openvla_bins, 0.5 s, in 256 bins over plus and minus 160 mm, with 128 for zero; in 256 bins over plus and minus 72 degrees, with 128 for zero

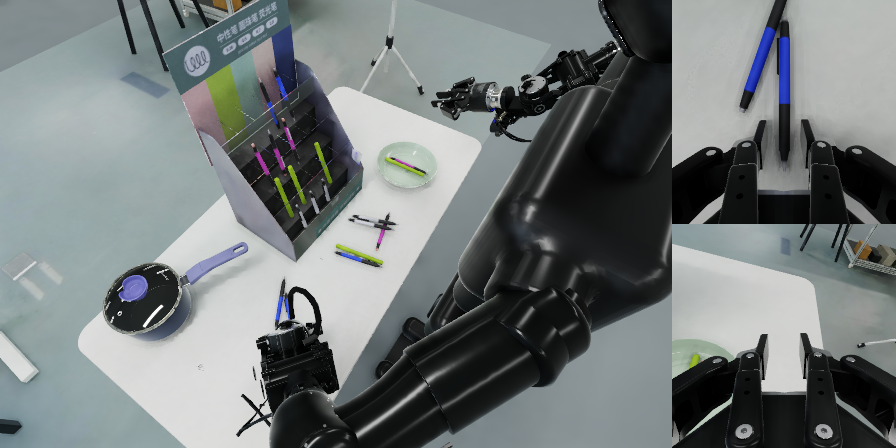R 297 -361 1020, -66 -22 72, 52 -83 22, 30. L -104 254 838, -10 17 98, 97 -21 14, 31. Camera 860, 0 -55 -84

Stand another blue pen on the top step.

128 128 128 128 128 128 87 128 130 131 128 128 128 0
